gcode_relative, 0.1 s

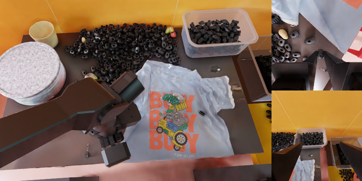R 355 -314 295, 78 0 -62, -2 -100 -2, 86. L 179 121 40, 0 0 -100, -95 -31 0, 13. Camera 65 55 564, 42 -3 -91, -6 -100 0

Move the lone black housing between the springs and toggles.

T2 G91 G1 X-5.0 Y5.0 Z0.0 A0.0 B0.0 C-2.0 S6.5
